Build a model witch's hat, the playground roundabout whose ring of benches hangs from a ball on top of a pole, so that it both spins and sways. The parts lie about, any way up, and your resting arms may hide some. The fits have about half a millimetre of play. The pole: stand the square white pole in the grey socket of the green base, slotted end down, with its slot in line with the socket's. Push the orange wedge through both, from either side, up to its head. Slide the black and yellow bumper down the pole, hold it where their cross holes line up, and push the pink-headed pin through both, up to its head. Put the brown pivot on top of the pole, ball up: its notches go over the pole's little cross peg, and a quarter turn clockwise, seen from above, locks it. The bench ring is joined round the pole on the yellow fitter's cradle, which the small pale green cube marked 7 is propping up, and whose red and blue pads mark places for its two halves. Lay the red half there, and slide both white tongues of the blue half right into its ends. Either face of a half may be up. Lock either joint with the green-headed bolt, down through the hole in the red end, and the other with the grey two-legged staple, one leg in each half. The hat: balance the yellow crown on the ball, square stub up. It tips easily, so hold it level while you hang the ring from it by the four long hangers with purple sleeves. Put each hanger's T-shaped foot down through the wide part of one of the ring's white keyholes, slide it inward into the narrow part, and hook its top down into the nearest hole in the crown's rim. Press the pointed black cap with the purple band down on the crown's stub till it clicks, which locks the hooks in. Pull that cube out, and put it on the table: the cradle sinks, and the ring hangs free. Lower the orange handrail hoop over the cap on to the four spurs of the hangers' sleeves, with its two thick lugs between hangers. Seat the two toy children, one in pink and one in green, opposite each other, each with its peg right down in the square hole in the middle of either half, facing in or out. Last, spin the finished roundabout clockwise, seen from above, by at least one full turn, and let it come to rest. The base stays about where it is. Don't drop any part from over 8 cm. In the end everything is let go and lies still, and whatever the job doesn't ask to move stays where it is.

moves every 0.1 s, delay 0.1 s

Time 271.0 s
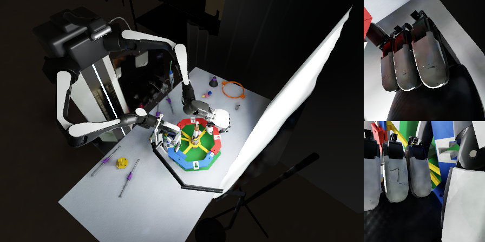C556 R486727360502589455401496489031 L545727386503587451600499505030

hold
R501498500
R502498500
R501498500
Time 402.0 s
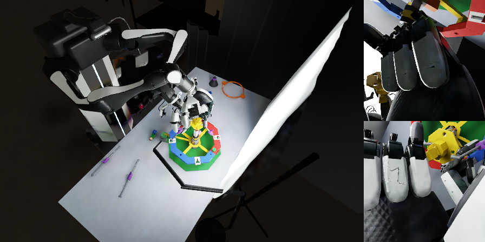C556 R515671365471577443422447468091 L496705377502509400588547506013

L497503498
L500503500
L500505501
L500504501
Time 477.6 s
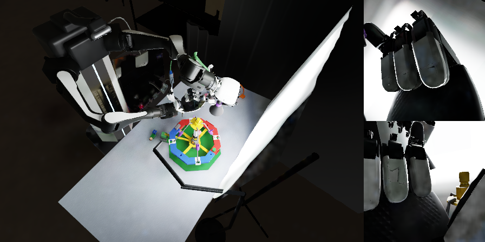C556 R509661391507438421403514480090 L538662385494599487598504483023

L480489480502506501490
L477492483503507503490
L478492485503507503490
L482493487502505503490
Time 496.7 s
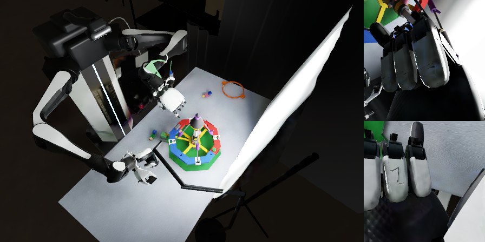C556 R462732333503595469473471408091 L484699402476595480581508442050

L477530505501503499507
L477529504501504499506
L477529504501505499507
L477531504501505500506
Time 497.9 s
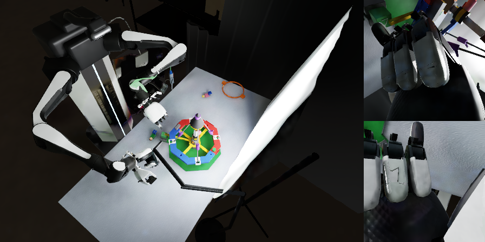C556 R462732333503595469473471408091 L462728406473594482573508432055

L491512504
L494509502
L495507501
L495507501500501501500
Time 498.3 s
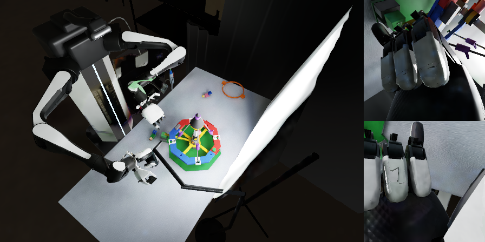C556 R462732333503595469473471408091 L459732407471594483572510431056

L496507501
L497507502
L497505501
L498503500
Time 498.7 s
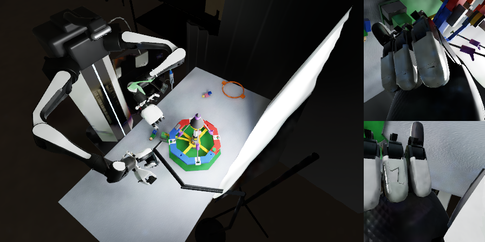C556 R462732333503595469473471408091 L457735408470594484571510430056

hold
hold
hold
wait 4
L499503488500501498494
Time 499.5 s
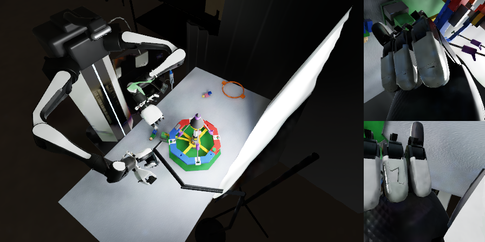C556 R462732333503595469473471408091 L457735408470594484571510430056

L498505475500502495494
L495512467499503494490
L492516468498502494492
L493513479500501496494
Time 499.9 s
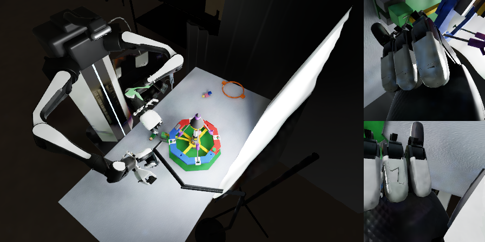C556 R462732333503595469473471408091 L457738399477596483570505429051

L494514486501501498493
L496513487500500497494
L498513488499499497500
L496509492
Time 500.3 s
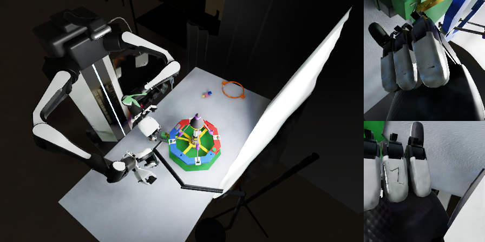C556 R462732333503595469473471408091 L455743393481597483570501429044

L499508498
L502507501
L504508502
L505507502
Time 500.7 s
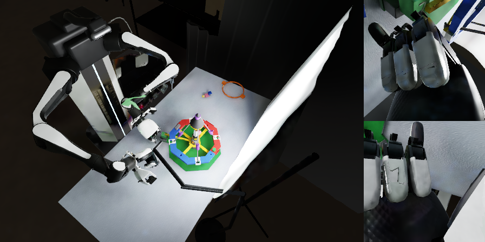C556 R462732333503595469473471408091 L455746392481597482570500429044

L505507502
L505507503
L504505502
L504503502
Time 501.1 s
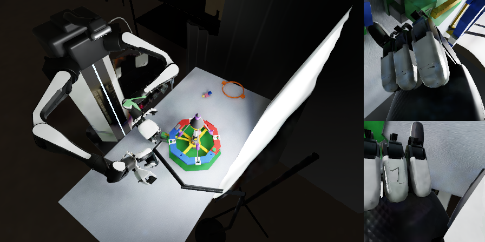C556 R462732333503595469473471408091 L455748393481596482570500428043

L503503502
L503502502501499499460
L503502502501499499460
L501502501501500500473
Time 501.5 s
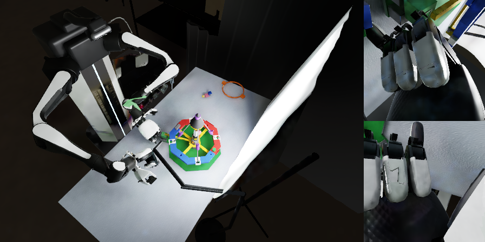C556 R462732333503595469473471408091 L456749393482597482570500428025

L501501501500500500483
L501501501500500500483
L501500501501500500483
L500500501
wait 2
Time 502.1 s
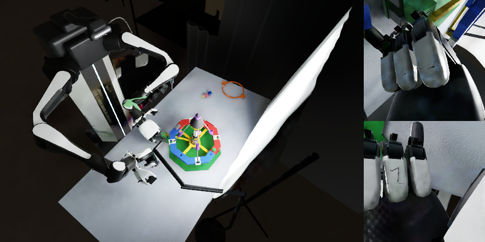C556 R462732333503595469473471408091 L456749393482597482570500428021

hold
hold
hold
L499488500
L498476499500502500490
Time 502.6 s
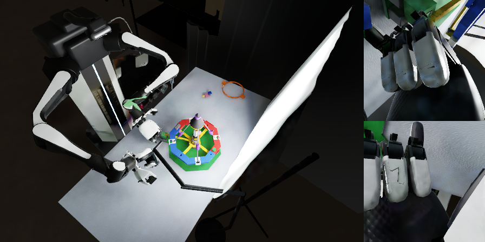C556 R462732333503595469473471408091 L456749393482597483570501429021

L496480495498509500490
L495488489497515500490
L494496490498517500490
L494498490498518500490
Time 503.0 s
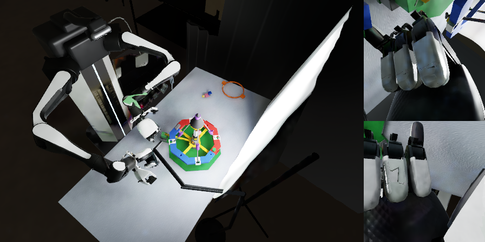C556 R462732333503595469473471408091 L454744392479597486560501420021

L494497490498519500490
L494497490498518500490
L496498490498518500490
L497498489498518500490
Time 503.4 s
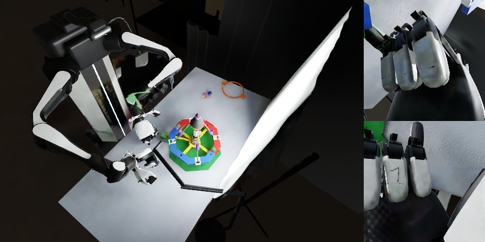C556 R462732333503595469473471408091 L451744389476597491539501408021

L497498489498518500490
L497496488498517499490
L499496491498510499490
L500500495498505500490
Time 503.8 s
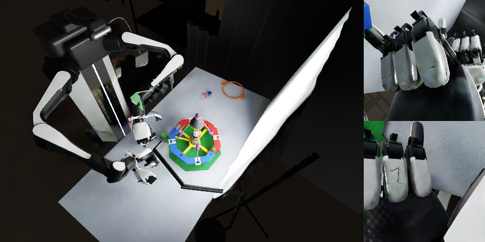C556 R462732333503595469473471408091 L449744386474596496517501401021

L499503496498503500490
L498505497499503499490
L497506498500503500490
L496505497499503500490
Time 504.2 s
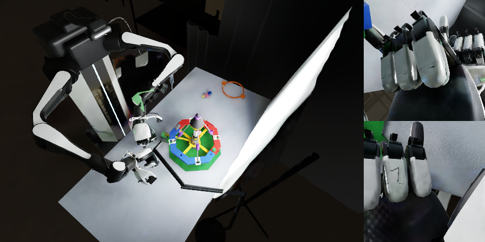C556 R462732333503595469473471408091 L450745385474596496513500401021

L496504496499504500490
L497503497499503500490
L498500497
L499498497
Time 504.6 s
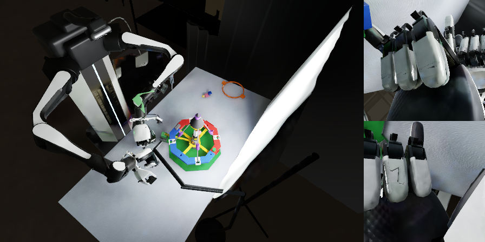C556 R462732333503595469473471408091 L449748385473596497510500401021

L498498497
L498498497
L499498497
L499498498
hold
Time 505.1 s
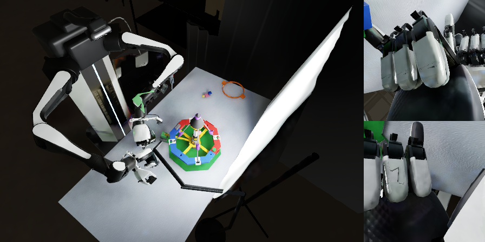C556 R462732333503595469473471408091 L449747385473596497510500400021

hold
L500503500
L500506500
L500506501
L500507501
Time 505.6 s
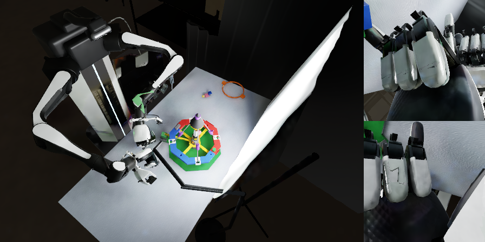C556 R462732333503595469473471408091 L449748384474596496510499400021

L500507500
L500506500
L500500500500500500490
L500500500
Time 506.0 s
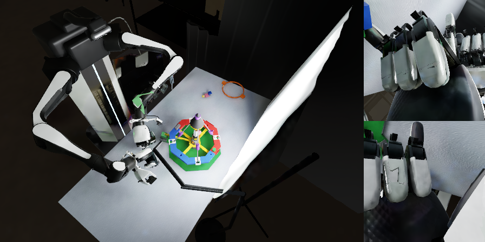C556 R462732333503595469473471408091 L449749383474597495509497400021

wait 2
L500501501500500500521
L499501501500500500521
L500501501500500500517
L499501501500500500510
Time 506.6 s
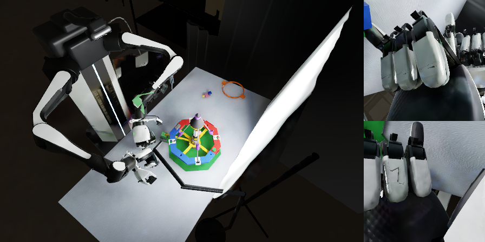C556 R462732333503595469473471408091 L449749383475597495509497400027

R502501513502496501500 L500487503500499500507
R504502527504491502500 L501472505500497501506
R505503536505488502500 L508467511498496501505
R506503538505488502500 L521468514495494500505
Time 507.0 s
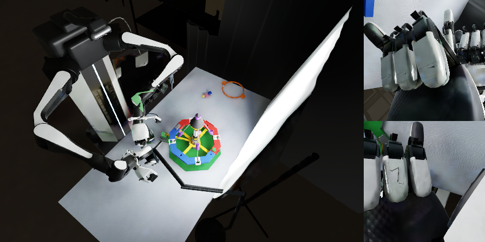C556 R463732338504596472479473406091 L447744385472596496510499401031

R505503534504489502500 L527476520496494499505
R504503533504489501500 L529482525497494499500
R504503534505489501500 L528484527496493499500
R503503535505489502500 L529487530497493499500
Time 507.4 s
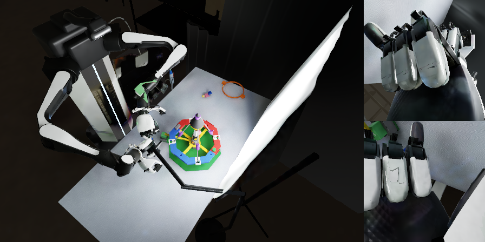C556 R464733350506597478493478403091 L455735392471595489518494402031

R504504534504488502500 L530487531497492500500
R505504534504488501500 L530486530497491502500
R505504531504490501500 L529486527498492501500
R504503521503493501500 L522490518499495499500
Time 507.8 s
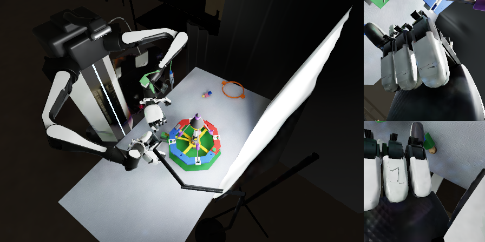C556 R466734362507599484508484402091 L464731403469593482529491405031

R502503517502494501500 L517493516499496500500
R502503516502495501500 L515495515498496501500
R501503516502495501500 L513496515499496501500
R501503514501495500500 L514496512499496500500
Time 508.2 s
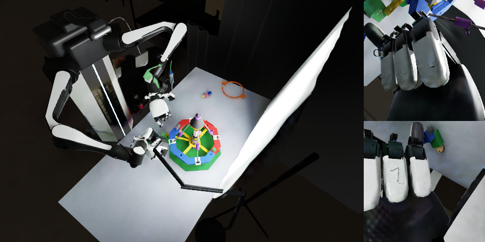C556 R467735368507599488515487402091 L469729409467592478535491407031

R501503512501496500500 L511496509499497500500
R500503509501497501500 L509496508
R500502509501497501500 L507497507499499500500
R500502508 L507497506499498500500
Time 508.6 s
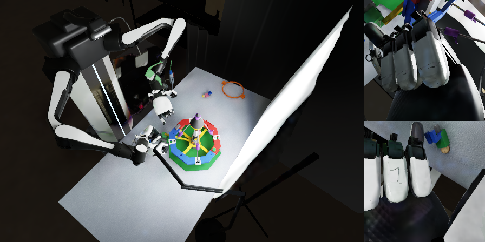C556 R467736372507599489520488403091 L473729412466591476539491409031

R500502507501497501500 L507497506
R500502506 L506497505499499500500
R500502505 L504498503
R500502502 L503498502
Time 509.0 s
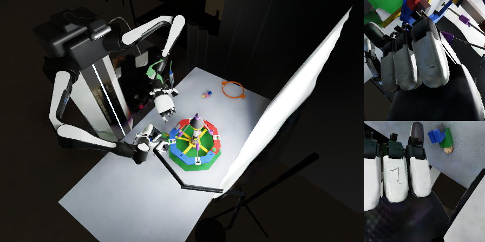C556 R467736375507599491523489403091 L475728414466590475542491410031

L501498500
hold
hold
hold
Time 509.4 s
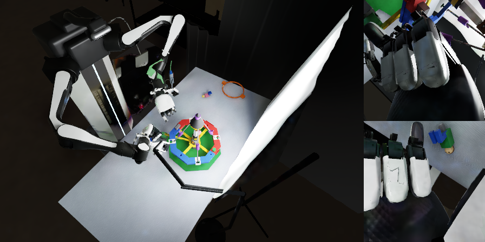C556 R467736375507599491523489403091 L475728414466591475542491410031

hold
hold
hold
hold
R492500505500501502483
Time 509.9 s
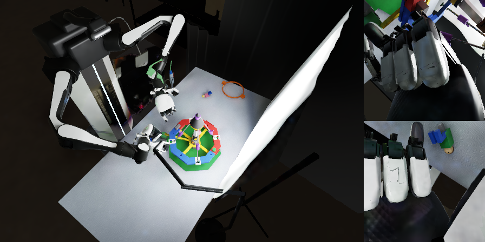C556 R467736375507599491523489403091 L475728414466591475541490409031

R484501509501502505483
R477503515502502505471
R472506514502503504477
R469509514504505505469
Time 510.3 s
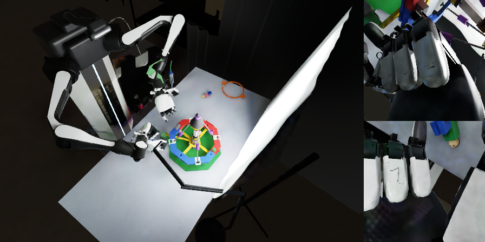C556 R462738379502600492522491403068 L475728414466591475541490409031

R469511511504505506479
R478509505502504505488
R484510503501502504494
R488511504502501504500
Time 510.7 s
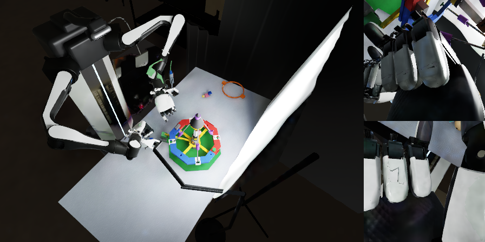C556 R453741383496600496517497402042 L475728414466591475541490409031

R489512505502501504500
R492510505
R496509503
R499508501
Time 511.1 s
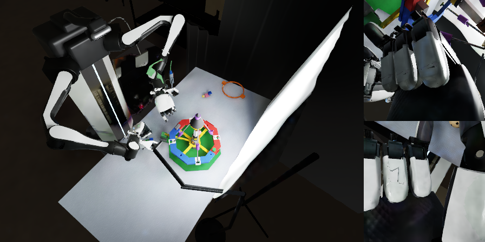C556 R449745384492600498516499401041 L475728414466591475541490409032

R500508500
R501508500
R500509500
R500508500
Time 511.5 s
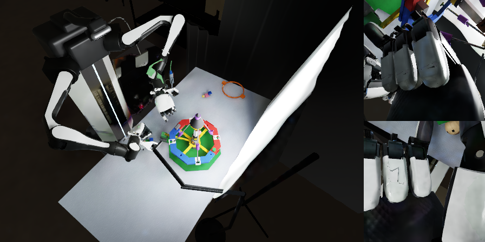C556 R449748385492600498516500401041 L475728414466591475541490409032

R500505500
R500503500
R500502501
R500502501499500500462
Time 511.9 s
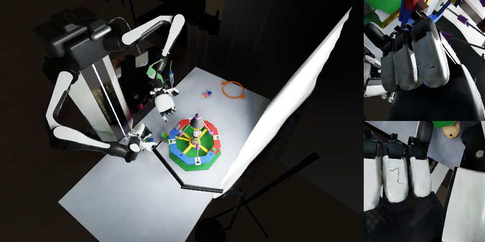C556 R449749385491600499515501401040 L475728414466591475541490409032

R500502501499500500462
R500501502500500500478
R500500502500500500483
R500500501500500500483
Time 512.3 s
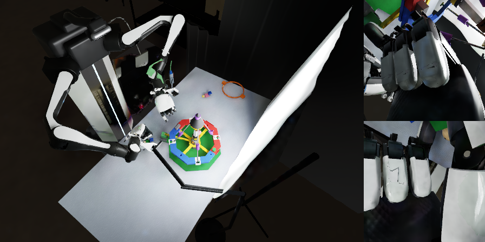C556 R450749384491600498515500401021 L475728414466591475541490409032

R500500500500500500483
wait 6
R500486499501501501490
R500471499502502502490
R505466494505508502490
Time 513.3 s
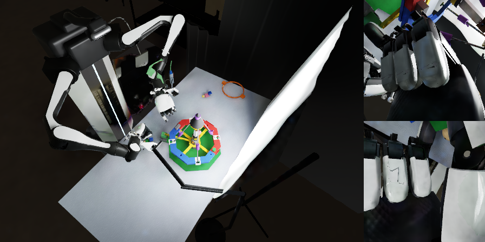C556 R449748385489599498515500401021 L475728414466591475541490409032

R510468488508514503490
R510474485510516505490
R509477485510516506490
R510478486510516506490
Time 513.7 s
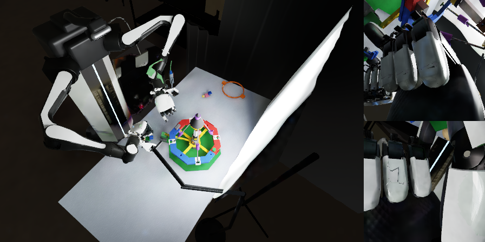C556 R451737383483598513498513401021 L475728414466591475541490409032

R511479487511515506490
R512481488511515506490
R512484488511515506490
R514486490511516505490
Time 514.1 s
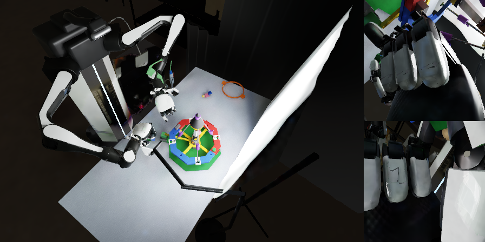C556 R455730380478592532476527407021 L475728414466591475541490409032

R516488491511516506490
R515490491511515507490
R517491490511515506490
R516492491512515506490
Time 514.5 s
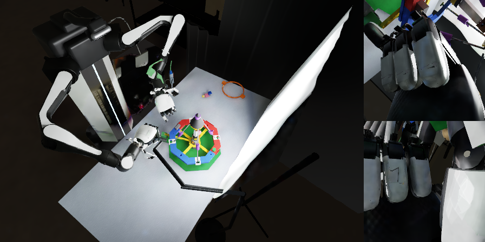C556 R460724377479583552454539420021 L475728414466591475541490409032

R515493491511515506490
R514493489511516507490
R513493488511516507490
R512492489511515507490
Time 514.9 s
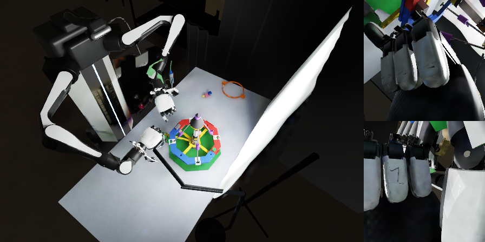C556 R466721374485571569435546439021 L475728414466591475541490409032

R511493491511515507490
R511492491511515507490
R510492490511515508490
R510492490511515507490 L496500496503499504505
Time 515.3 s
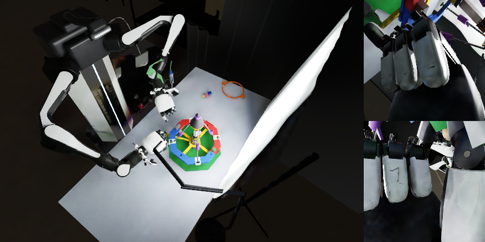C556 R471718370494558582420546462021 L475728414466591475541490409032

R510491490512515507490 L493499491505499508505
R509491490512515507490 L485495481506501512506
R510491490512515507490 L481492476507503513506
R510490490512514507490 L475489470505506515506
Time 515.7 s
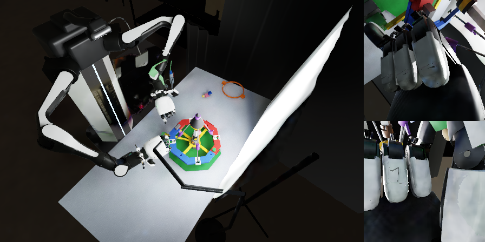C556 R476715367507543590411543487021 L473728412458589484542504409033

R511490489512514507490 L473487468504507516505
R512491489512515506490 L476488470505506516506
R512492489512515506490 L479490472506505516505
R513494492513514507490 L484493473506504516506
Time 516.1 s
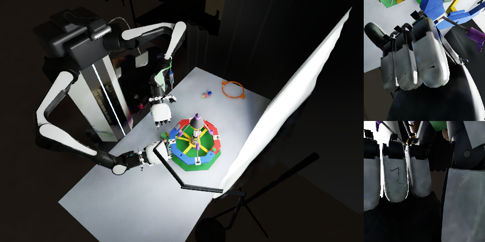C556 R480712363523527594407533513021 L464724404440580498532521407034

R514495494513513507490 L487494473507502515506
R516497495512513506490 L493500467508501514507
R517498495512513506490 L497505461509501514507
R511498498508508504490 L499505470505500509506
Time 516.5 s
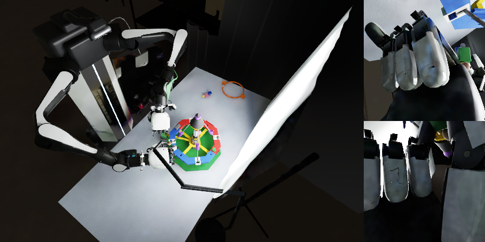C556 R486711359540514591409521536021 L459723394425566509521537410037

R512499499509508504490 L499502483501499503505
R518499495511512504490 L497500495500500501505
R520501494511513505490
R518502496510511504490
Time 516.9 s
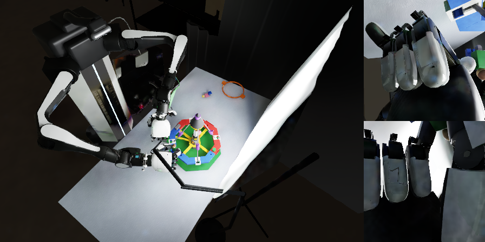C556 R491712356553506585415509552021 L458724388422562511519540411038

R516501497508508503490
R510499500505504502490
R507501499503503500490
R505503498502503500490
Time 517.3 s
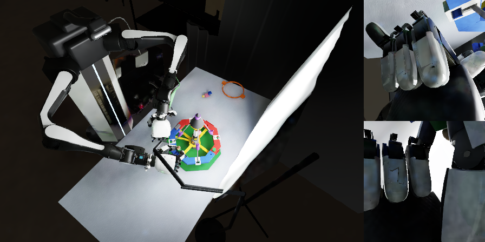C556 R495714355561501580420500561021 L458724388422562511519541411039

R504505498
R503506499502502500490
R503507498
R504507498501502501490
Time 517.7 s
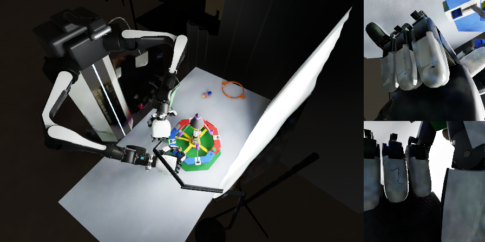C556 R497716354563500578422499563021 L458724388422562511519541411039

R503505498
R502501500
hold
R501498499
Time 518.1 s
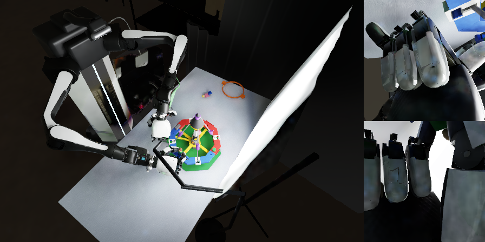C556 R497718354564500577423498564021 L458724388422562511519541411039

R501498498
R501498498
R501499498
hold
hold
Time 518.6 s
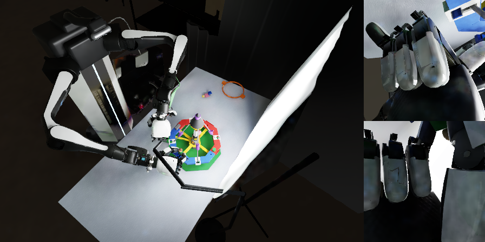C556 R497718354564500577423498564021 L458724388422562511519541411039

hold
R500501500501500500490
R500502500502499500490
R500503500
R500505499
R500506500
